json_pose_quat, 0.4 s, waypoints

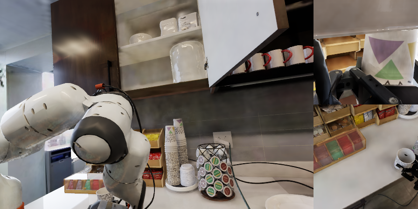R 391 188 67, 59 80 2, -80 59 1, 73. Camera 12 -614 469, 71 69 8, 70 -71 -10
{"arm": {"position": [0.391, 0.188, 0.067], "rotation": [0.637, -0.312, 0.625, 0.325], "gripper": 0.073}}

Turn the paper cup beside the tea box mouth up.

{"arm": {"position": [0.391, 0.192, 0.059], "rotation": [0.639, -0.315, 0.623, 0.323], "gripper": 0.072}}
